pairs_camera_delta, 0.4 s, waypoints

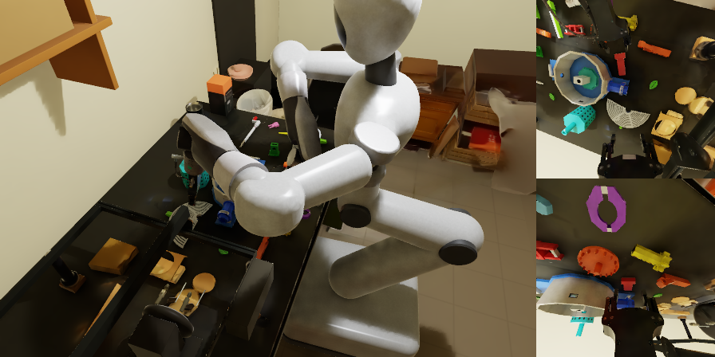R -9 113 1204, -44 65 62, 1 69 -72, 54. L -227 47 1086, -17 57 81, -8 81 -59, 57. Camera 976, 0 -72 -69

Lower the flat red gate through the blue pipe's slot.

R: position x=-18 y=+30 z=+33 rotation rx=+0.4 ry=+0.2 rz=-0.8 grip=-1 | L: position x=+0 y=+0 z=+0 rotation rx=+0.0 ry=+0.0 rz=+0.0 grip=+1
